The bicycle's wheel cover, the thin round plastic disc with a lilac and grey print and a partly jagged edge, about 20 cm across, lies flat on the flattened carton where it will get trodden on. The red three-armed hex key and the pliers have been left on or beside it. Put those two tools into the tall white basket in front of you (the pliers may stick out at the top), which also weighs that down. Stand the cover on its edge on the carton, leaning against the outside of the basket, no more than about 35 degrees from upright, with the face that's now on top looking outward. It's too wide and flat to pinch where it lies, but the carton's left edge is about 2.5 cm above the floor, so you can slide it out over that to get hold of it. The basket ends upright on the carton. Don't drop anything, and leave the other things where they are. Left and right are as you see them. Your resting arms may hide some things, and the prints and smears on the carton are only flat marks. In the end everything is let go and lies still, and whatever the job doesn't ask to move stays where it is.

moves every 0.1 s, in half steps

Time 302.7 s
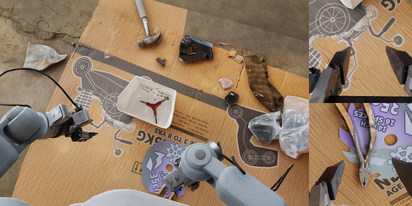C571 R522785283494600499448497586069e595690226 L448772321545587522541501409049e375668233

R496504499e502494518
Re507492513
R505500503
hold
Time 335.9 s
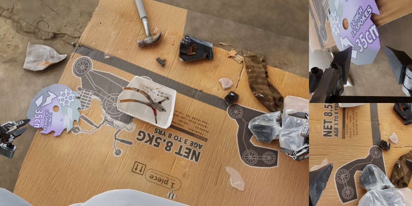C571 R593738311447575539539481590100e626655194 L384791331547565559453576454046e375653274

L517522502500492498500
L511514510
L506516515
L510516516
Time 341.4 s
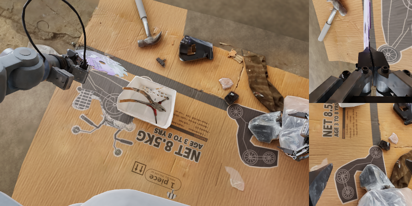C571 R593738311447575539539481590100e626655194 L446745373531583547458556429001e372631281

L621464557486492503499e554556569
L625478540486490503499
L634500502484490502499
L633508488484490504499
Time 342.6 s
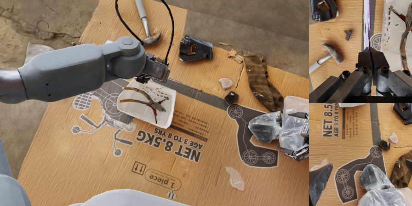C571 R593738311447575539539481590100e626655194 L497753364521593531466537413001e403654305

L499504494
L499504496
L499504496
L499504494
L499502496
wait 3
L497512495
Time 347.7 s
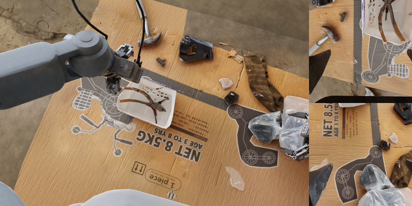C571 R593738311447575539539481590100e626655194 L477732354519593530466535413101e383643294

hold
hold
hold
hold
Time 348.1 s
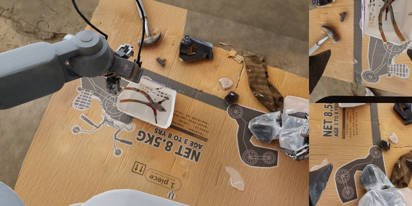C571 R593738311447575539539481590100e626655194 L477732354519593530466535413101e383643294

done
